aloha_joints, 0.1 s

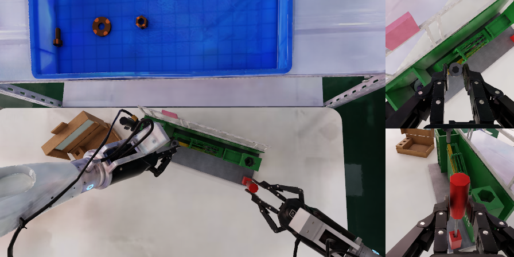R joints 73 -44 -132 62 -125 55 100, 396 -76 177, 46 79 -41, 87 -50 0, 22. L joints -90 49 70 -71 93 62 -62, 496 131 197, 28 -43 -86, -80 -60 4, 19. Camera 470 4 870, 10 11 -99, 5 -99 -11
[-1.563, 0.864, 1.217, -1.238, 1.623, 1.081, -1.084, 0.20, 1.273, -0.762, -2.306, 1.090, -2.188, 0.959, 1.741, 0.23]

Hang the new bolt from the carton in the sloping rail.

[-1.563, 0.884, 1.220, -1.223, 1.638, 1.074, -1.080, 0.00, 1.273, -0.762, -2.306, 1.090, -2.188, 0.959, 1.741, 0.00]
